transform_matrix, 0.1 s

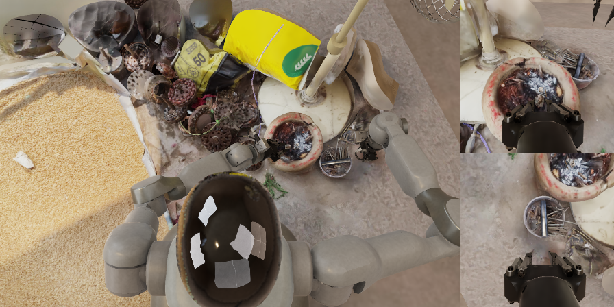R 432 -489 223, 1 -10 -99, 100 9 0, 34. L 490 -211 127, 38 -67 -64, -87 -50 0, 20. Camera -4 -2 1552, 31 2 -95, 5 -100 0
right matrix: -0.085 0.996 0.011 0.432 0.991 0.086 -0.099 -0.489 -0.100 0.002 -0.995 0.223; gripper: 0.034
left matrix: 0.323 -0.866 0.381 0.490 -0.554 -0.499 -0.666 -0.211 0.767 0.004 -0.641 0.127; gripper: 0.020

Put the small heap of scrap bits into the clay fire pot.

right matrix: -0.084 0.996 0.012 0.432 0.991 0.085 -0.100 -0.489 -0.100 0.003 -0.995 0.223; gripper: 0.035
left matrix: 0.325 -0.865 0.382 0.500 -0.557 -0.501 -0.662 -0.221 0.764 0.003 -0.645 0.115; gripper: 0.018
